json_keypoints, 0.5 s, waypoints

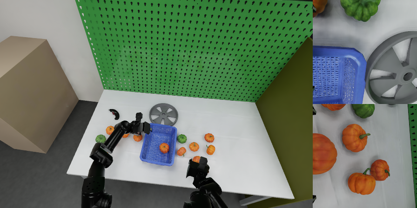R 387 -345 89, 79 -20 -58, -25 -97 0, 108. L 595 91 104, 31 -40 -86, -6 -91 41, 100. Camera -78 -29 1280, 64 4 -76, 10 -99 3
{"right": {"points": [292.4, -321.0, 158.3, 403.1, -283.7, 88.9, 371.7, -407.3, 89.5]}, "left": {"points": [557.2, 139.2, 206.9, 591.4, 36.3, 128.1, 598.3, 145.4, 79.4]}}

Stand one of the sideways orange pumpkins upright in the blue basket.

{"right": {"points": [323.3, -327.6, 100.5, 434.6, -290.0, 31.9, 402.9, -414.0, 32.0]}, "left": {"points": [558.1, 137.4, 206.8, 592.1, 34.4, 127.9, 598.9, 143.7, 79.2]}}
